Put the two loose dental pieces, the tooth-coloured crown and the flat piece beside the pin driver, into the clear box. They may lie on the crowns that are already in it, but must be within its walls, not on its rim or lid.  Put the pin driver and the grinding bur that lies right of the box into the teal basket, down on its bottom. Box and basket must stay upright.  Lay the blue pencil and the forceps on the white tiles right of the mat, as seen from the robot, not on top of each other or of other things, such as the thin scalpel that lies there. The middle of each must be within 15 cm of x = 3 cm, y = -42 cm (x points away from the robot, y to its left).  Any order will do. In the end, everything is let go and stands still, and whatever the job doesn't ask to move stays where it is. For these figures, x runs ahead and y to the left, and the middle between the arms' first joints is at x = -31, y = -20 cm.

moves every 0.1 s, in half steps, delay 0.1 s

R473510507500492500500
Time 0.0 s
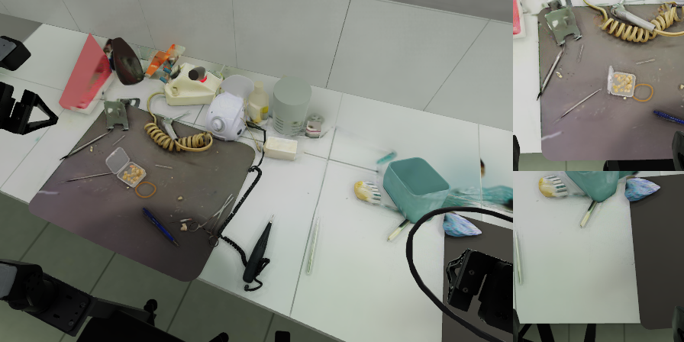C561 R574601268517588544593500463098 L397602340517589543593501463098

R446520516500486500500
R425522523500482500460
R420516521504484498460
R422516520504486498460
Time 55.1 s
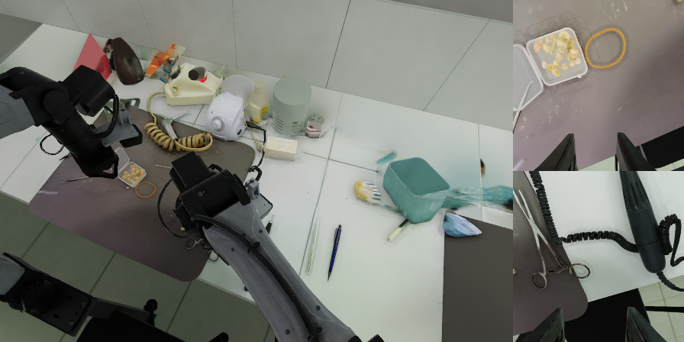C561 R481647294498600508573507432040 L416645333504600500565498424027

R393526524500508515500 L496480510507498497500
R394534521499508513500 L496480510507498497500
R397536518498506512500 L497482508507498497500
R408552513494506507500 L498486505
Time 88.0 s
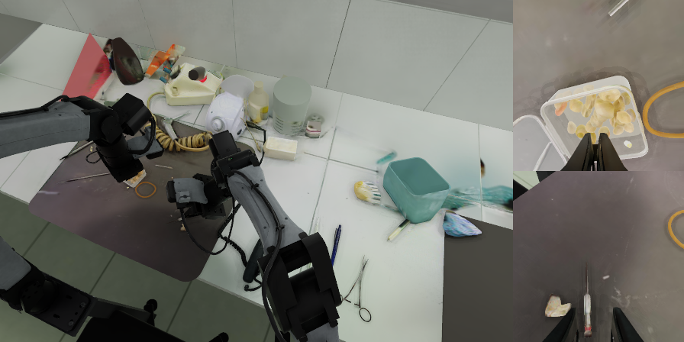C561 R454669317425564483472493596023 L414670344483598508562517423006

R501508493
R499510494
R499516494495500498500
R501516493
R501522493495500498500
R501528493494500496500
R501528491494500496500
R502534490492500497500
R502540488491500495500
R502542488491500495500
R503546488490500496500
R503552488489500494500
R503554488489500494500
R505558485487500495500
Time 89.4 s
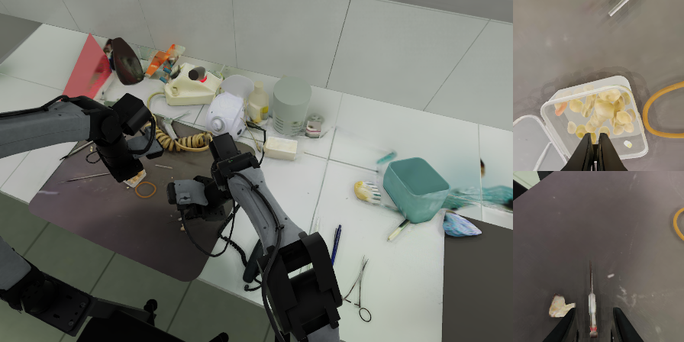C561 R454670317425564483473495596023 L414670344483598508562517423006

R505562485486500493500
R505558485489500494500
R505560485487500495500
R505560485486500493500
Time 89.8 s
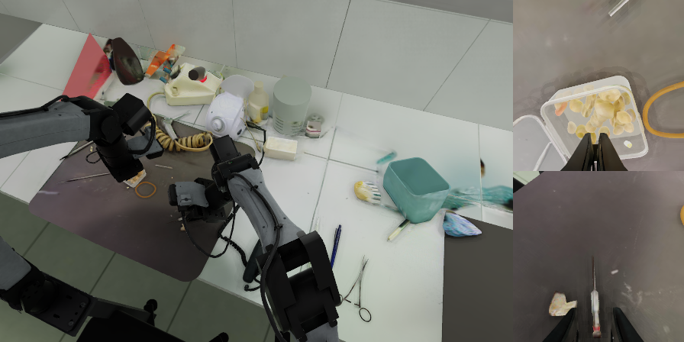C561 R454672316426564482473496596023 L414670344483598508562517423006

R505560485486500493500
R505562485489500494500
R503556488489500494500
R506558484488500492500
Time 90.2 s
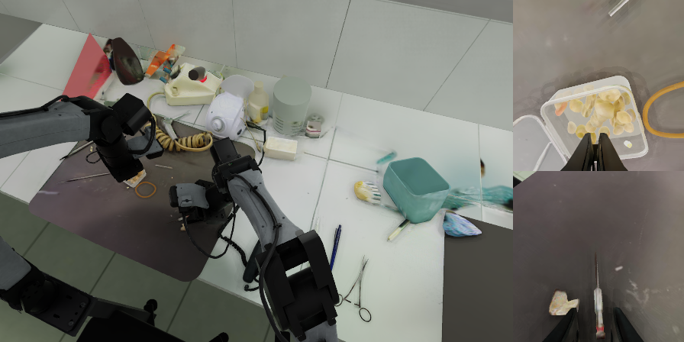C561 R454674316426564481473498596023 L414670344483598508562517423006

R506564484488500492500
R507568486488500492500
R508570483487500490500
R508576483487500490500
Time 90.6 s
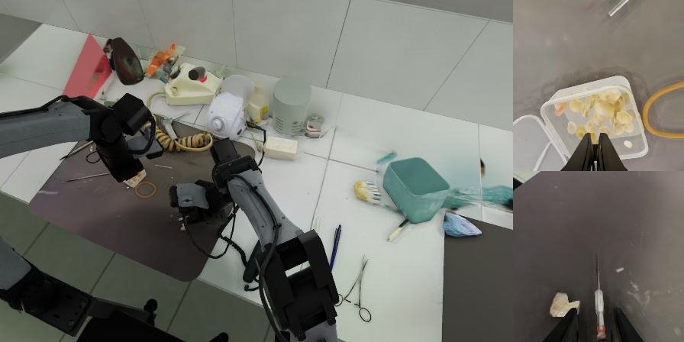C561 R454674316425563480473498596023 L414670344483598508562517423006

R500500500500500500500
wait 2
R500504500
R500504500500500500495
R500504500500500500495
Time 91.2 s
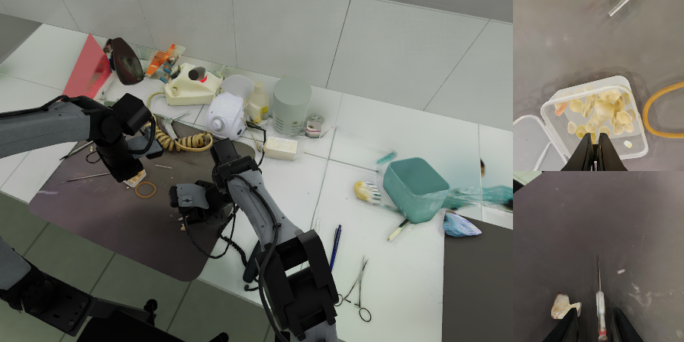C561 R454674315425563480473499596021 L414670344483598508562517423006

R500504500499500498493
R500504500500500500493
R500504500500500500494
R500504500500500500495
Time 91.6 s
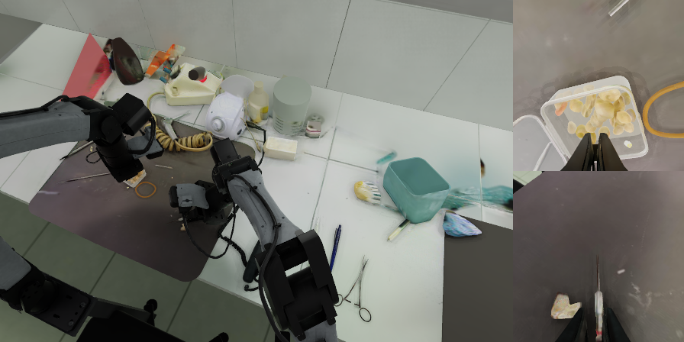C561 R454674315425563480473499596011 L414670344483598508562517423006

R500504500500500500495
R500504500500500500495
R500504500
R500504500
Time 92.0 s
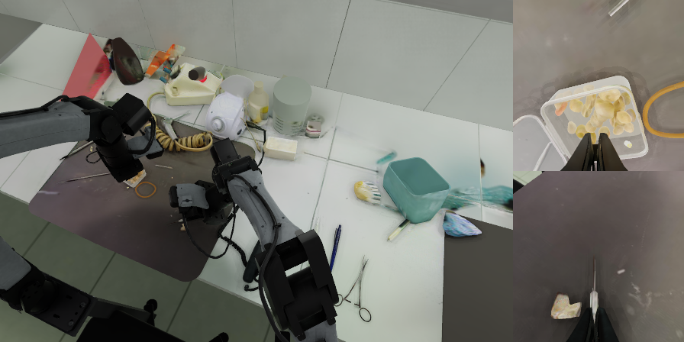C561 R454674315425563480473499596003 L414670344483598508562517423006

R502504499
R500504500
R502504499499500498506
R502504499
R500504500
hold
R502504499
R502504499
R502504499
R502504499
R500504500
R500504500
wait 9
R500504500
R502506499
R502506499
R501506497
R501506497
R501504497
R501482497
R501458497
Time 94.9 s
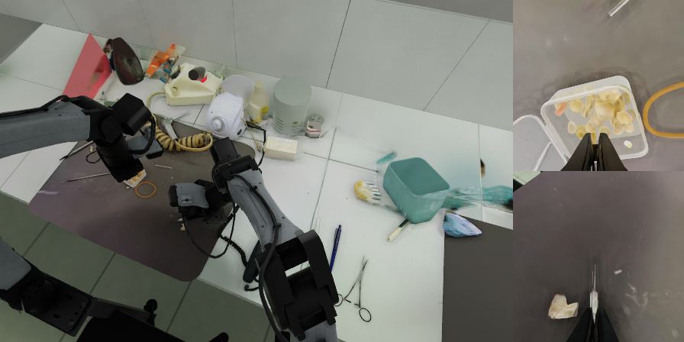C561 R454674316425563480473498596003 L414670344483598508562517423006

R499420503
R498388505
R495368509509500507500
R494368511515500509500
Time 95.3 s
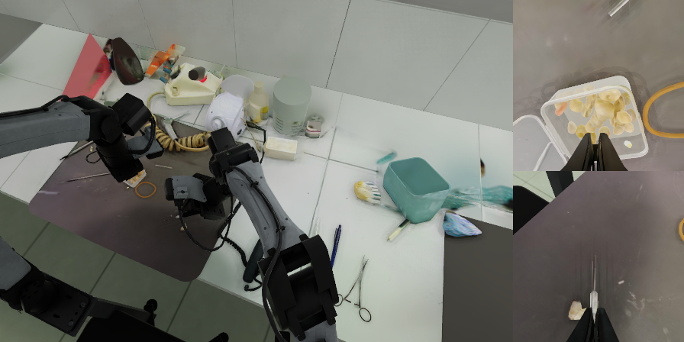C561 R454663315426564478473502596004 L414670344483598508562517423006

R496408506510500509500
R496444506509500507500
R499478498
R501482497
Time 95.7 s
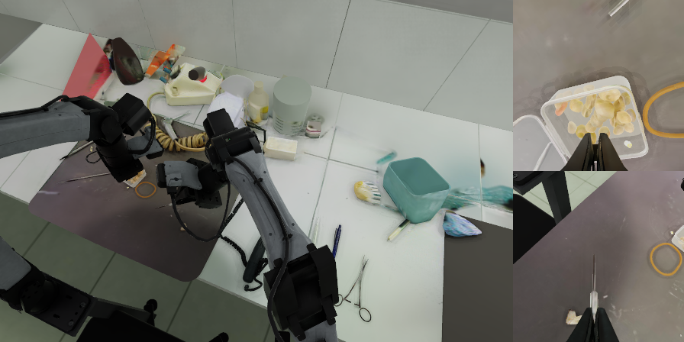C561 R453651317425563481473496596004 L414670344483598508562517423006

R500482496
R501482497
R500482496
R501482497
R501482497
R500482496
R499482498
R501482497
R501482497
R501482497
R501482497
R501482497
R500482496
R501482497
R501482497
R501482497
R501482497
R501482497
R501482497
R501482497
R501482497
R499482498 L500500500500500500514
R501482497 L500500500500500500509
R501482497
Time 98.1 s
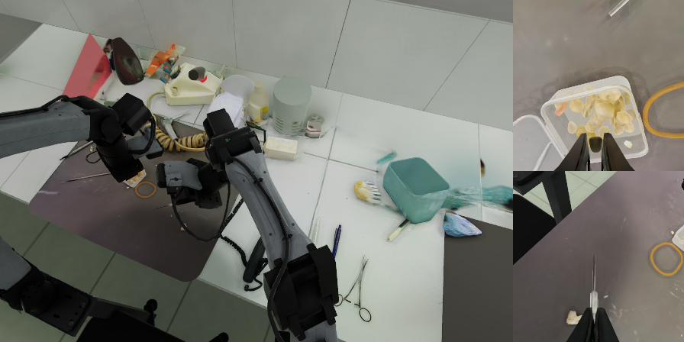C561 R453651316425563481473497596004 L414670344483598508562517423014

R499482498
R501482497
R501482497
R499482498
R529480501501506497500 L503478497
R556476504502512490500 L505456496
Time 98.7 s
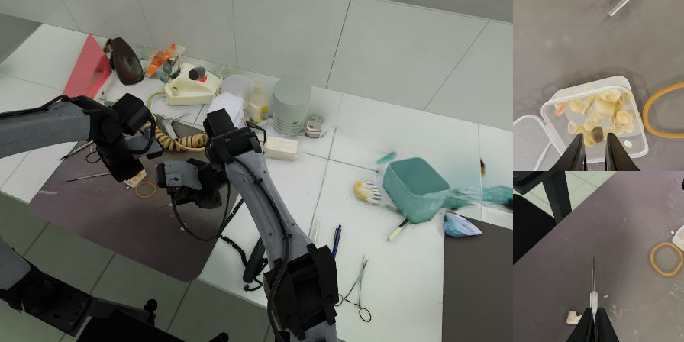C561 R454651316425563481473497596004 L414669344483598508562517423015

R582472509505516485500 L514432496
R599468519510520483500 L523422497505502496500
R609472526511524480500 L525422494505504496500
R581484518509516485500 L523450492
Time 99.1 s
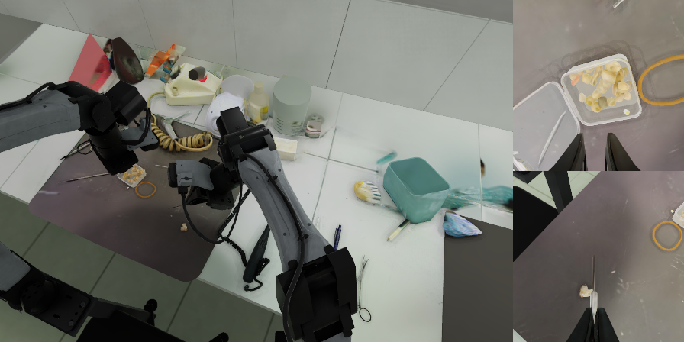C561 R463648316428568486479499598004 L415659344483598507562516423015

R577490513508516483500 L539468479501510493521
R583492511507516482500 L553478462501516491521
R598488511508520479500 L568474450499524487510
R584484514508518483500 L556478459500518489500
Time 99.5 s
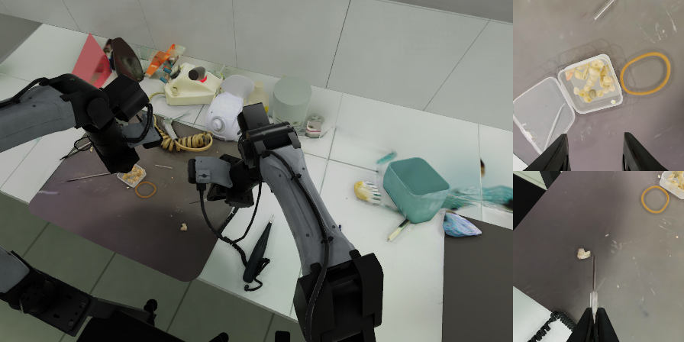C561 R474647318434574493486498599004 L420652341486598511557517420035

R586482513510518483500 L556490457497518488500
R589488510507518482500 L560502453496522486500
R600490510506520478500 L570506444496526484500
R585490510507516482500 L552510449495522489500
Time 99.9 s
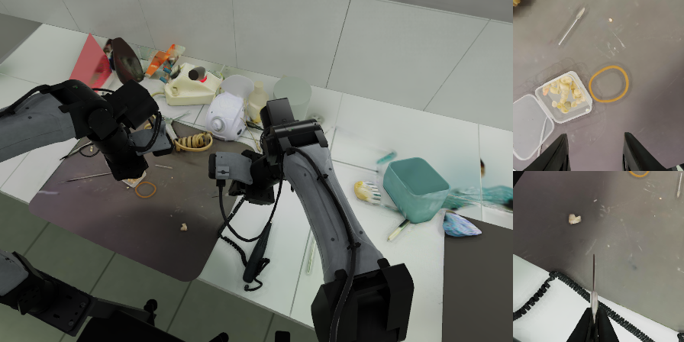C561 R486645320440580501495495600004 L429649336493599514549516414036

R587490506507516480500 L549518447493522490500
R592490502504518479500 L552524443493524490500
R604488504506520478500 L560526436493528488500
R588490502506516482500 L544524444494524492500
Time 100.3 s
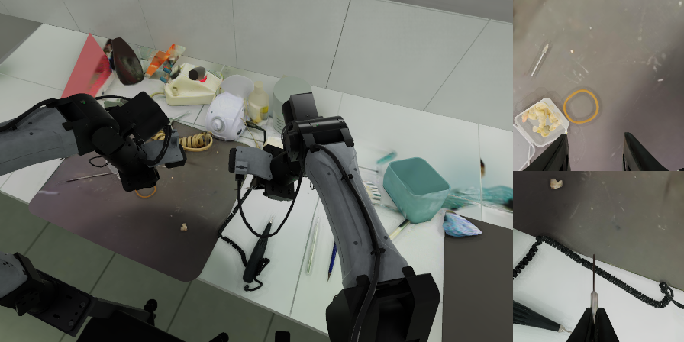C561 R498643323447584509503491600004 L438650330501599516540514409036

R587490500505516481500 L544526444492524492500
R591492498504516479500 L550530439492528492500
R604490499503520477500 L561536433492532491500
R588492497503516481500 L543532443491526495500
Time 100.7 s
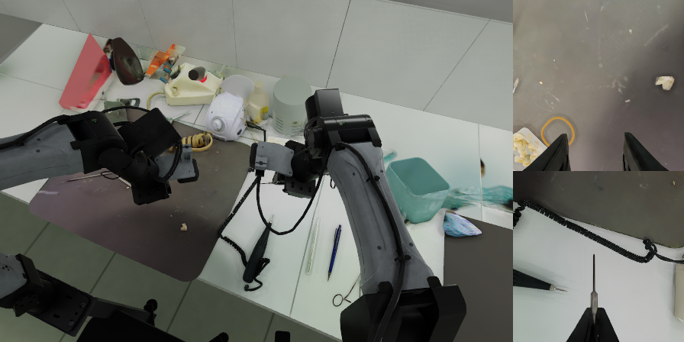C561 R509642325456588516511488599004 L447652324510598516530512405036

R588490497505516481500 L531544445489522500500
R590490497504516479500 L528556449488522503500
R603488497505518476500 L532568443485524506500
R587490496505514481500 L520566450485520511500
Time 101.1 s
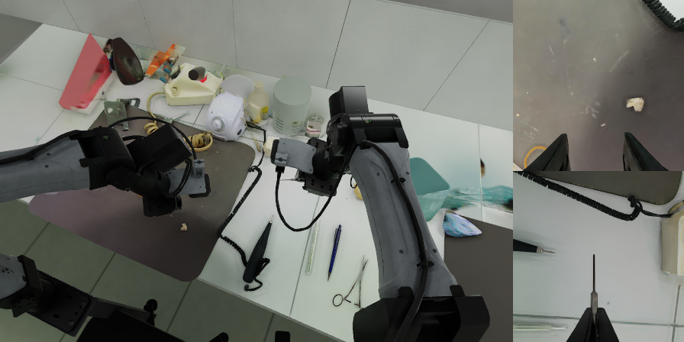C561 R521641326465591521518485597004 L454655318516598514520511403036

R590488497504514479500 L504570459483514516500
R592486498504516479500 L493574468484510518500
R605482501507518475500 L490582472483508520500
R588478502508516479500 L490570472484508518500
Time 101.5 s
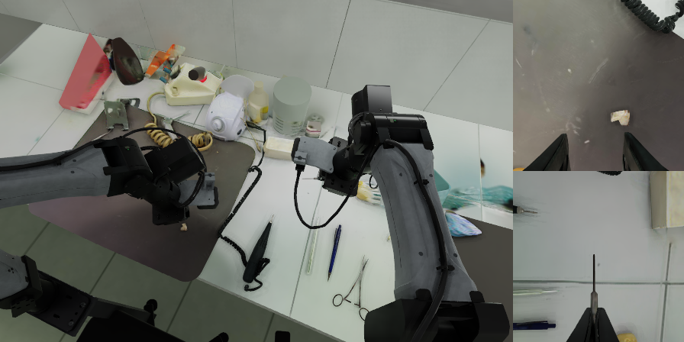C561 R533641326475594524525483595004 L456661315512599509516508402036

R588474504510516478500 L490552472487508514500
R592468507512516477500 L494536475491508508500
R607464511513518475500 L494530475492506508500
R590464512512514477500 L494530475492506508500
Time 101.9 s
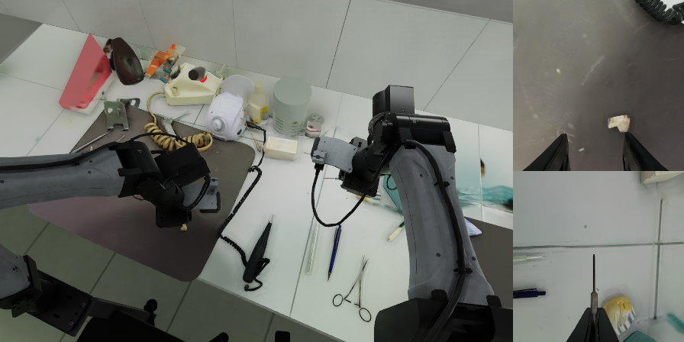C561 R545641327485595526531480593004 L455665315508599507515506401036

R590466512512514477500 L494530476492506508500
R593474510510516476500 L492530477491506508500
R606478509509520475500 L492530477492506508500
R593484508506516478500 L492530477492506508500
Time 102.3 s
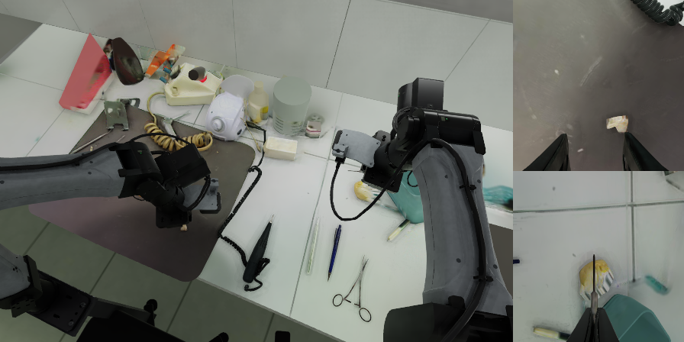C561 R557636329496595532536472589004 L456665315508599507515506401036

R593496508504516479500 L492530477492506508500
R596504511503516477500 L492530477492506508500
R609512512501520476500 L492530477492506508500
R593516508500516478500 L494526481492504506500
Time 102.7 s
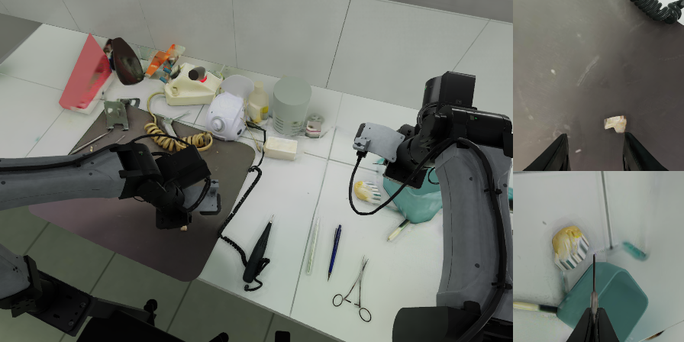C561 R568633330506593536541465584004 L455666314507600506514505401036

R593520508498516479500 L497516488493504503500
R597526509498518479500 L499506494
R609532510497520477500 L500504496
R591530505494516481500 L499504498
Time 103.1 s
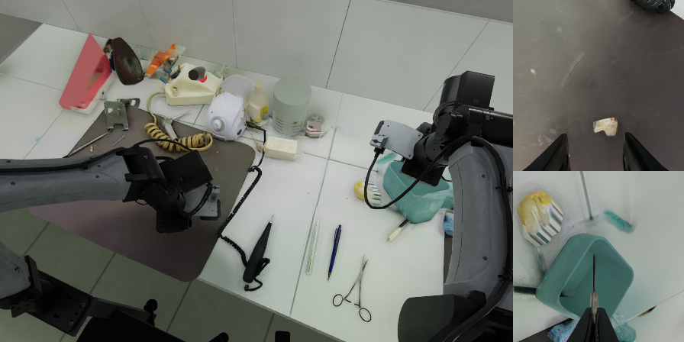C561 R580635332517592536544460580004 L455669312505600503512503401036

R581546502491514484500 L499504498
R573558504489514485500 L499504498
R576576505486514487500 L499504498
R564562501488512488500 L499504498
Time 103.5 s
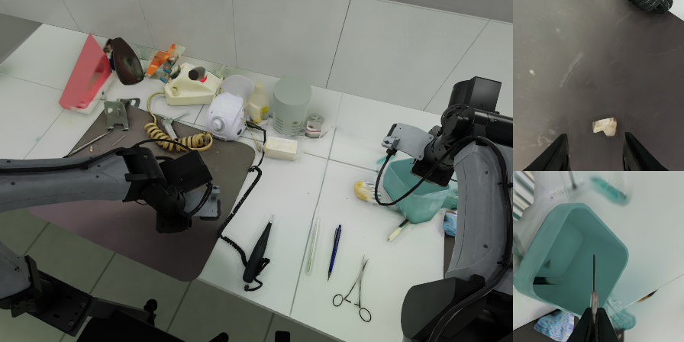C561 R590641334524592532547460579004 L455669312505600503512503401036

R547568498486508493500
R533568497487506495500
R528574499486506497500
R525568498486504497500
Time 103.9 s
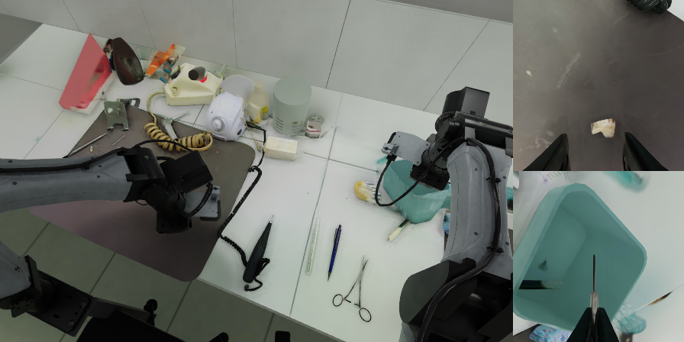C561 R593650334526593525549465580004 L455669312505600503512502401036

R523560497488504498500
R522548495490504498500
R519540494490504498500
R519540494490504498500
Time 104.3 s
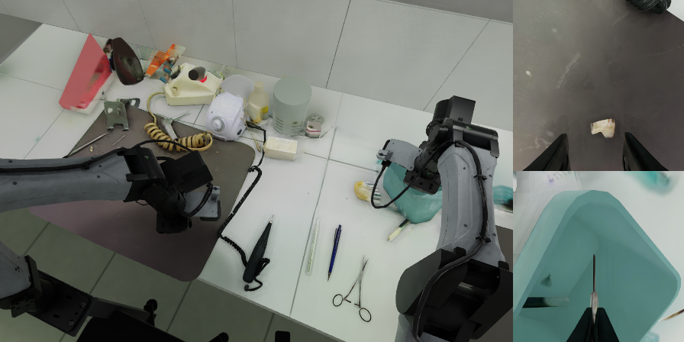C561 R594658335525595521549469581004 L455669312505600502512502401036

R518538492490504498500
R518536492492504497500
R518534492492504497500
R518528492494504496500
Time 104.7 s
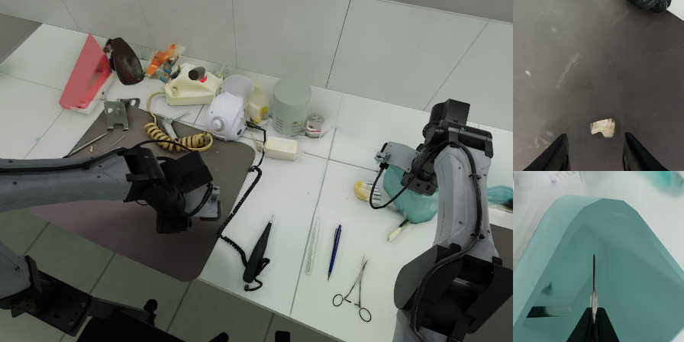C561 R594662335525595518550471582004 L455669312505600502512502401036

R518526492495504498500
R513518495
R508514499497502499500
R510514498
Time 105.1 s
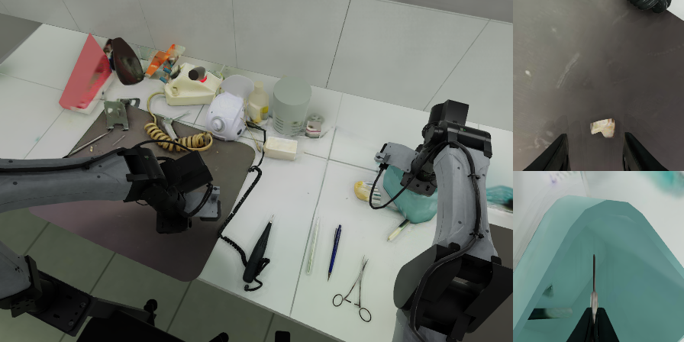C561 R594662335525595518550472582004 L455669312505600502512502401036

R513514495
R513514495
R513514495
R515514494
R515514494
R515514494
R515514494
R515514494
R515514494
R515514494
R511514495
R507512497
R507508497
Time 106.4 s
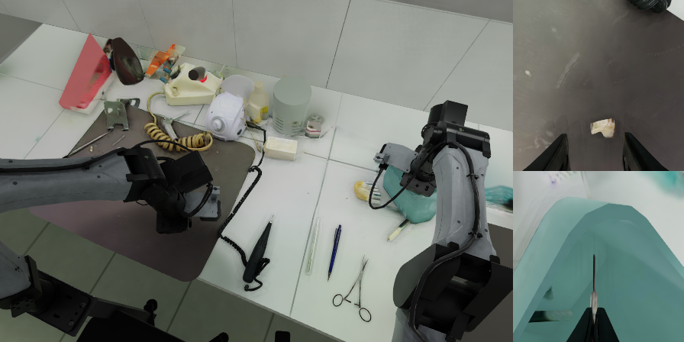C561 R594663335524595517550472582004 L455669312505600502512502401036

R507502497
R507498497
R507500497
R508498499
R507498497
R507498497
